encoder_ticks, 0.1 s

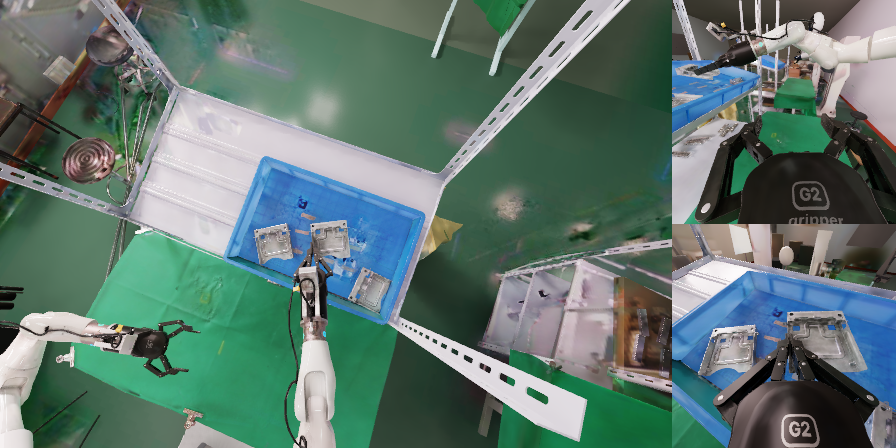R joints 105 -57 -50 64 -111 -43 80, 774 -147 375, 83 40 -38, 46 -89 7, 2. L joints -62 34 22 -73 38 81 -10, 370 49 361, 19 -98 -9, -98 -20 10, 98. Camera 643 -273 1305, 23 9 -97, 37 -93 0
3245,1398,1476,2780,784,1558,2962,2,1344,2434,2299,1218,2478,2971,1933,98

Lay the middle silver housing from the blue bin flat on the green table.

3249,1445,1480,2858,766,1526,3012,0,1344,2434,2299,1218,2478,2971,1933,98
